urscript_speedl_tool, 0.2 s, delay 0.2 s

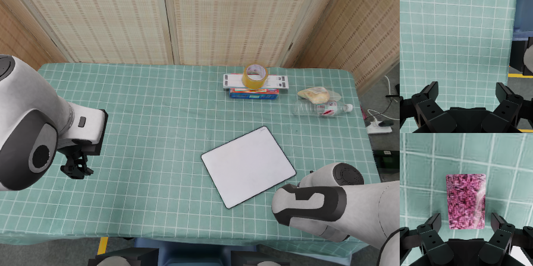R 335 847 113, 0 100 0, -100 0 -7, 74. L -273 563 181, -1 100 -2, -3 -2 -100, 85. Camera 863, 0 92 39, 100 0 0

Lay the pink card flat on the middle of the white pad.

speedl(in_tool([0.000, 0.000, 0.000, -0.01, 0.00, -0.04]), a=5) # right
rq_move(141) # right
speedl(in_tool([0.000, 0.000, 0.000, 0.00, 0.00, 0.00]), a=5) # left
rq_move(0) # left
